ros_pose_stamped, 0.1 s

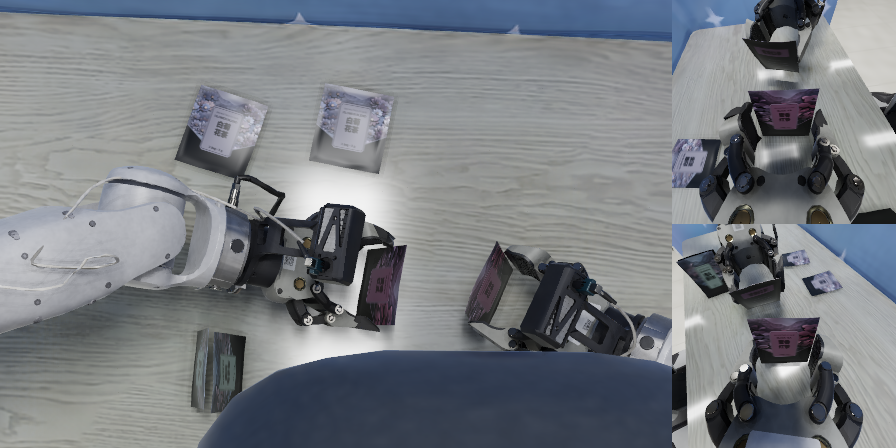R 287 -120 80, 37 83 -41, 91 -42 -4, 74. L 288 -6 73, -11 -91 -41, -99 12 0, 74. Camera 184 30 1030, 17 1 -99, 5 -100 0
right_pose: {position: {x: 0.2869, y: -0.1205, z: 0.0798}, orientation: {x: -0.714, y: -0.442, z: -0.449, w: 0.306}}
right_gripper: {position: 0.0739}
left_pose: {position: {x: 0.2883, y: -0.0058, z: 0.0731}, orientation: {x: 0.554, y: -0.630, z: 0.362, w: 0.407}}
left_gripper: {position: 0.0744}

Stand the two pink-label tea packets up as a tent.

right_pose: {position: {x: 0.2737, y: -0.0973, z: 0.0693}, orientation: {x: -0.639, y: -0.485, z: -0.470, w: 0.368}}
right_gripper: {position: 0.0638}
left_pose: {position: {x: 0.2831, y: -0.0195, z: 0.0673}, orientation: {x: 0.520, y: -0.613, z: 0.388, w: 0.452}}
left_gripper: {position: 0.0634}
